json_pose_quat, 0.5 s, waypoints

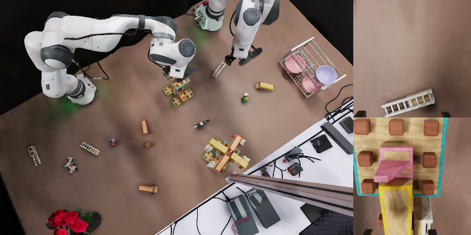R 268 20 308, -32 -3 -95, 10 -100 -1, 49. L 414 338 294, 5 5 -100, 2 -100 -5, 66. Camera 724 -233 1329, -19 12 -97, 53 85 0
{"right": {"position": [0.268, 0.020, 0.308], "rotation": [0.005, 0.986, 0.049, -0.161], "gripper": 0.049}, "left": {"position": [0.414, 0.338, 0.294], "rotation": [0.026, -0.999, -0.010, -0.024], "gripper": 0.066}}

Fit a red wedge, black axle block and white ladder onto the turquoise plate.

{"right": {"position": [0.324, -0.074, 0.354], "rotation": [-0.005, 0.982, -0.008, -0.186], "gripper": 0.065}, "left": {"position": [0.385, 0.322, 0.212], "rotation": [0.100, -0.948, 0.284, 0.103], "gripper": 0.065}}
